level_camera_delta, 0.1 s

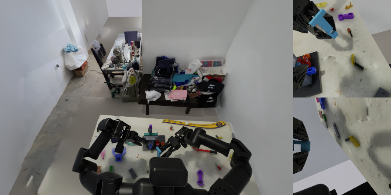R 103 1043 322, -75 35 -56, 46 -34 -82, 22. L 2 988 380, 65 74 -13, -70 66 27, 63. Camera 1182, 1 77 63, 100 -1 0

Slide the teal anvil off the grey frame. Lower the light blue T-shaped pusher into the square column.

R500500500500500500478 L536474484524532509502
